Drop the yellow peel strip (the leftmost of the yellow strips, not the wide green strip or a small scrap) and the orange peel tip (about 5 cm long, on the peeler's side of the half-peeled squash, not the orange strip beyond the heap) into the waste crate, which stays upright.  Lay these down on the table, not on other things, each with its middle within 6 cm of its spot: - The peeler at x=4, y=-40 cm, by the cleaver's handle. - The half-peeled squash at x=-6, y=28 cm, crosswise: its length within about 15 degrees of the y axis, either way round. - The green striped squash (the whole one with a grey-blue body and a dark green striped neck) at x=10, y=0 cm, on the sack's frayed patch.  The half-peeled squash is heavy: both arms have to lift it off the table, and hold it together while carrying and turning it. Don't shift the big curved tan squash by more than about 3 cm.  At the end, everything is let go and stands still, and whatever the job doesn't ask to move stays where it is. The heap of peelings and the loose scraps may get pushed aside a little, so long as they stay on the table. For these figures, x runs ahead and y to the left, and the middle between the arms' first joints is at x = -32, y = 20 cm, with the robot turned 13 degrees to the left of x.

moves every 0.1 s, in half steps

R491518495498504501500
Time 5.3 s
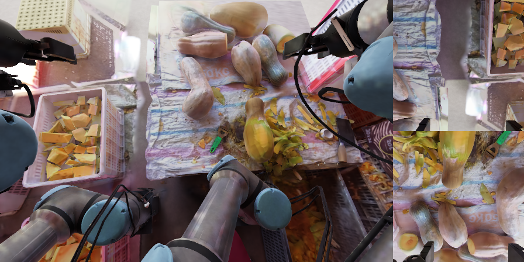C570 R571584335495588547400499493088 L421583327496587549400500493087

R484536488496508502500
R465574474494518501495
R449606463490526502495
R433640451488534503490
R420666441486540504490
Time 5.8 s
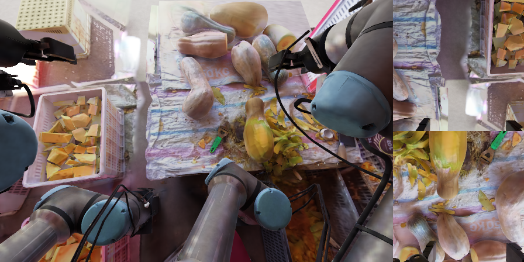C570 R565596331499590543400497503083 L421583327496587549400500493087

R413682436485544505490
R407692432484548503491
R406696430482548504490
R405698428482548504492
R404698426484548503490
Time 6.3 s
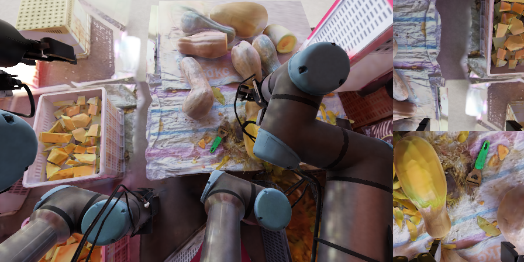C570 R551625322506594534404496527072 L421583327496587549400500493087

R404700426484548503491
R405702428484548503490
R408704431484548503491
R421710441485546505492
R433714451485542505493
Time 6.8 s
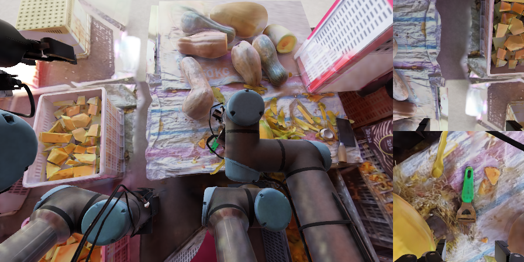C570 R537656312511597523414498550061 L421583327496587549400500493087

R458706470488534503500
R482698488490526502500
R497662497494518501500
R504630505496512500500
R505584502497508499500
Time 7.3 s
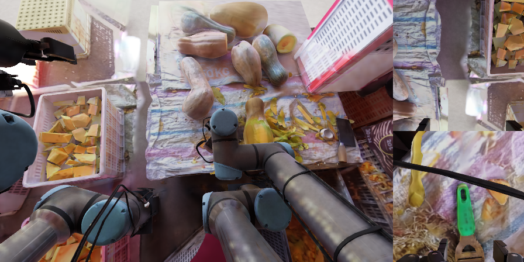C570 R534683310513598517421500561058 L421583327496587549400500493087

R505550502
R504526500
R503512501
R503506501
hold
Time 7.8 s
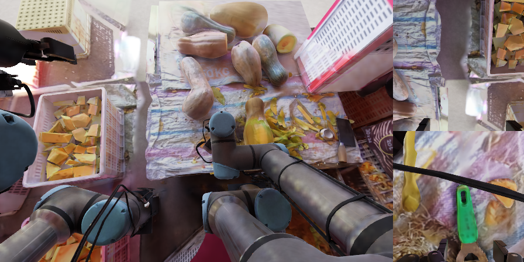C570 R534687310513598516422500563058 L421583327496587549400500493087

hold
hold
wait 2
R500504500493492505500
R501510502487484510500
R502524504480478515500
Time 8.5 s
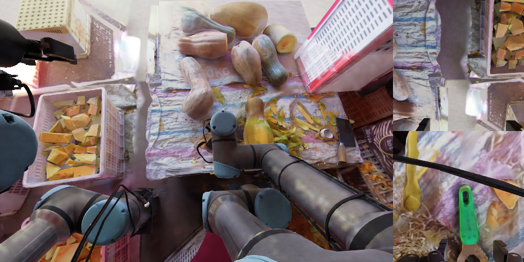C570 R535688310512598514421501561058 L421583327496587549400500493087

R504536509477474517500
R503544507482478514500
R503548507487484510500
R502542505494492507500
R501536506497496503500
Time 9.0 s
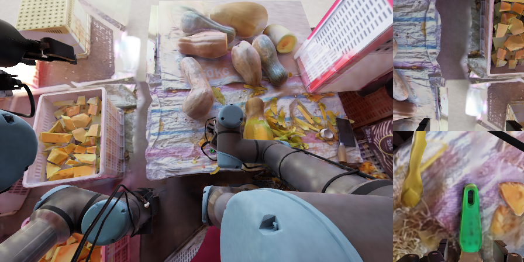C570 R535694311504600507415500553058 L421583327496587549400500493087

R499526503
R498516501
R498510501500498500460
R500504500500498500460
R500502500500498500460
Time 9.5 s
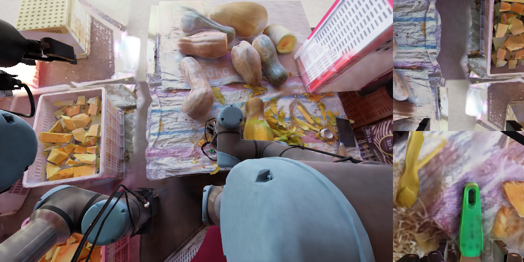C570 R535697312504600506415500552052 L421583327496587549400500493087

hold
R500500500500500500460
R500500500500500500469
R500500500500500500470
R500500500500500500470
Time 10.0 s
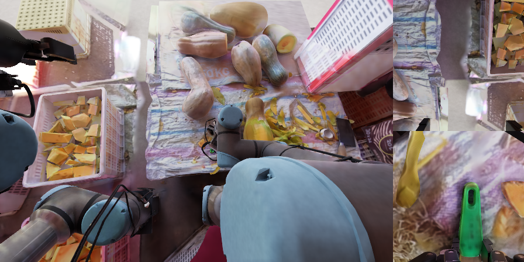C570 R535697312504600506415500552030 L421583327496587549400500493087

R500500500500500500470
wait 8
R502480499
R504462500500502500490
R510418502
R516382506500504500490
R523342507500506500490
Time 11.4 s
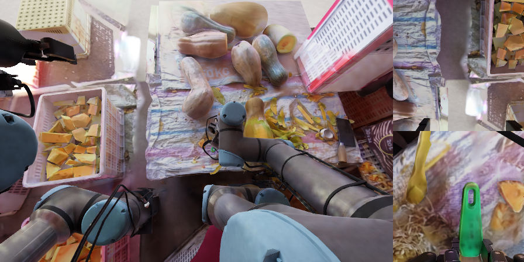C570 R536689312504600506415500553030 L421583327496587549400500493087

R530312509500508500490
R556306519500512500490
R578310529500516500490
R624356533500522500490
R659402535500528500490
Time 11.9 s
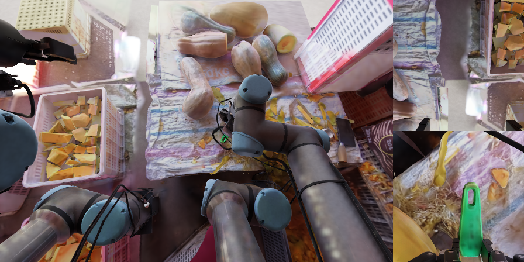C570 R546663315504600505419500559030 L421583327496587549400500493087

R689444517502532499490
R708470500502536499490
R716484479502536499490
R719492463500536500490
R719496452500536500490
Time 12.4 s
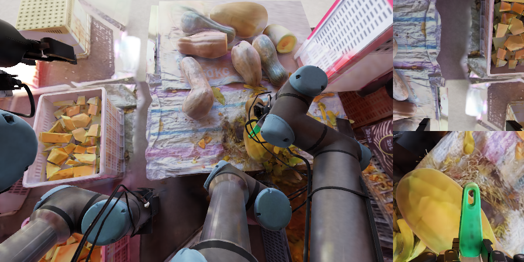C570 R577658316506600505431500572030 L421583327496587549400500493087

R720498443501536502490
R718500439500536500490
R721498440500536500490
R721500440502536499490
R721502440502536499490
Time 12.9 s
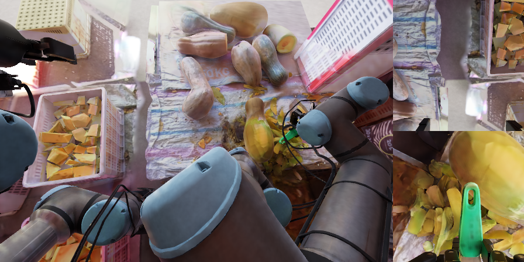C570 R610658307506600504446500584030 L421583327496587549400500493087

R721516440502536499490
R718528439500536500490
R707562444500534500490
R694590450500530500490
R665628458500526500490
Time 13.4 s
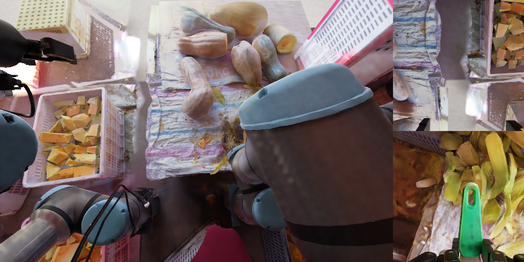C570 R642665299506600503462500592030 L421583327496587549400500493087

R640658467500520500490
R611664475500516500490
R590662482500512500490
R562632488500510500490
R542604490500506500490
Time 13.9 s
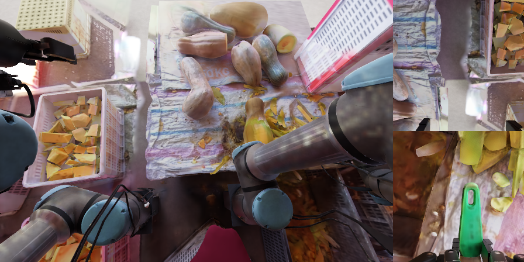C570 R658687295506600502469500595030 L421583327496587549400500493087

R525576493
R514558496
R508538499499502498522
R504522498499502498522
R502512499500502500522
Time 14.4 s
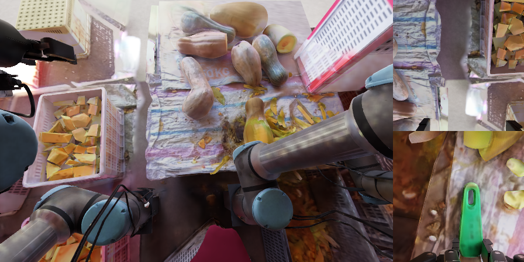C570 R661696295507600502471500596031 L421583327496587549400500493087

R500506500500500500522
R500502500500500500519
hold
hold
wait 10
R494476501
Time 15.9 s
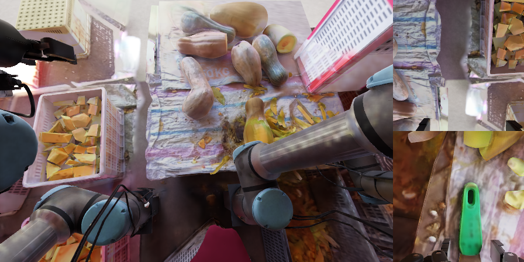C570 R661696295507600502471500596052 L421583327496587549400500493087

R487452501
R477406503501498502500
R467368504499496503500
R448338510498492505500
R429318514496490506500
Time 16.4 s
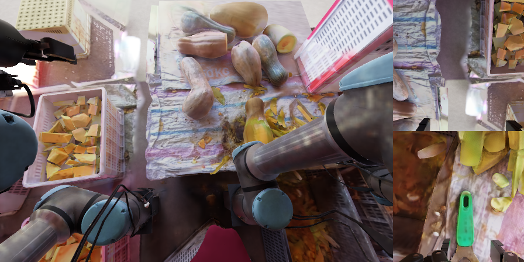C570 R657682295505600502469500595052 L421583327496587549400500493087

R391328521494484511500
R360344529493480514500
R329382538490474517500
R308414545487470521500
R292446550485468522500
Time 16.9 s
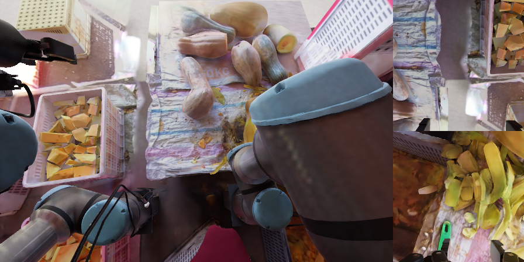C570 R635661300497600498459501591052 L421583327496587549400500493087

R285468553484466522500
R281484553484466522500
R278492552484466524500
R278496552484466524500
R278498552484466524500
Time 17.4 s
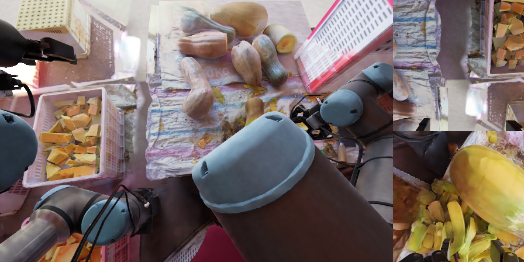C570 R602658309486598488443502582052 L421583327496587549400500493087

R276498546483464525500
R276498542483464525500
R280498511480462524500
R285500483480462524500
R312528436481466521500
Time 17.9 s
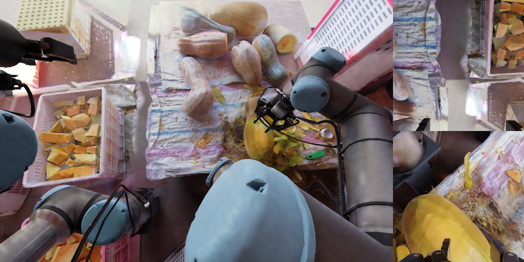C570 R569658313477594476428501570052 L421583327496587549400500493087

R338556401484470518500
R365596378486476513500
R386624371489482509500
R406634380492486506500
R419634391493490505500
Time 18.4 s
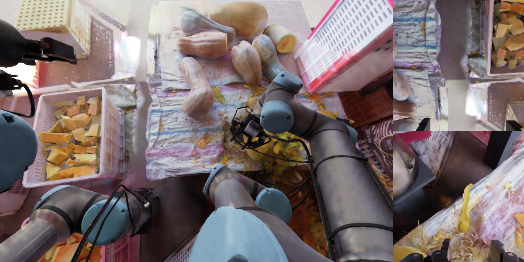C570 R549672296474590466420500560052 L421583327496587549400500493087

R436610414495492504500
R451586434497494503500
R468556457
R482534473
R490518487
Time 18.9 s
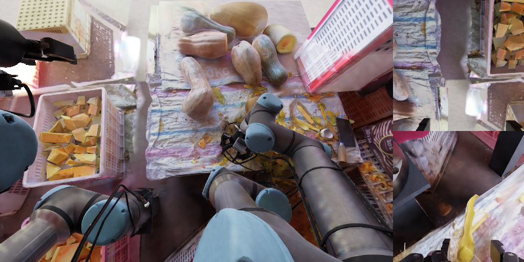C570 R542684287474589464419500558052 L421583327496587549400500493087

R495510493
R497504497
hold
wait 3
R496516495
R493532488
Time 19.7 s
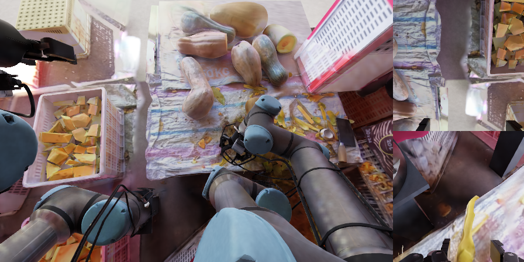C570 R541685286474589464418500558052 L421583327496587549400500493087

R487548480
R482558475
R483556477
R486550478
R488540483
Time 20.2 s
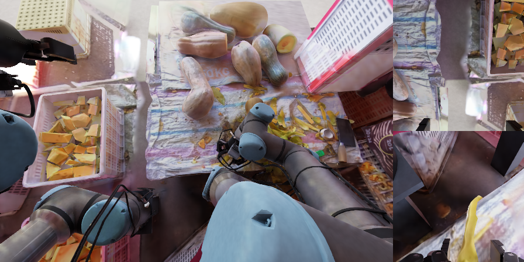C570 R539693283474589464418500558052 L421583327496587549400500493087

R492532486
R494522492
R496512495
R498506496500500500460
R499502498500500500460
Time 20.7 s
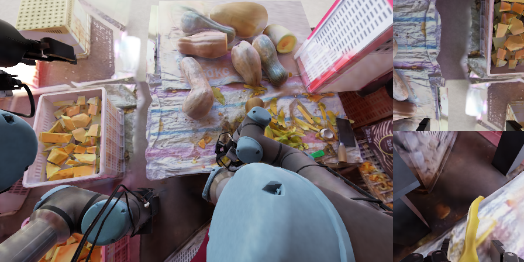C570 R538696282474589464418500558052 L421583327496587549400500493087

R500502500500500500460
hold
R500500500500500500460
R500500500500500500473
R500500500500500500473
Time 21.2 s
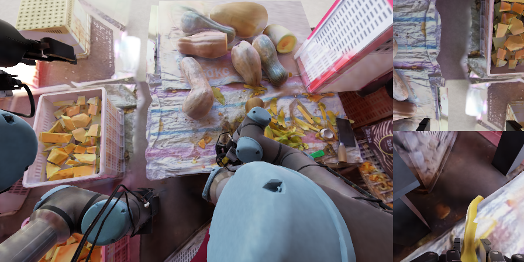C570 R538696282474589464418500558027 L421583327496587549400500493087

R500500500500500500473
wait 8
R500478500
R500458500
R500412500
R501374502
R502334505
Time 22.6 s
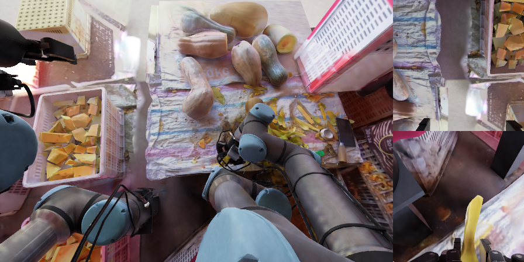C570 R538688282474589463418500558026 L421583327496587549400500493087

R504306509500502500490
R517312549501508497490
R531328589505516496490
R542372636508526492490
R552414674511532491490
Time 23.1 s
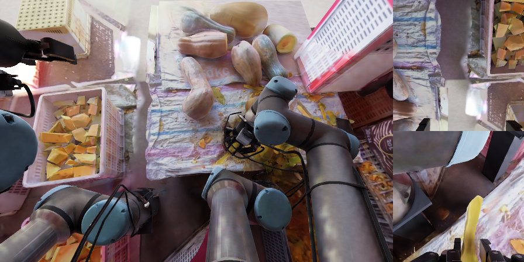C570 R541662291473590466422500562026 L421583327496587549400500493087

R585450679512540488490
R618474673513546485490
R657488630513550485490
R689494587512550484490
R711498538512550484490
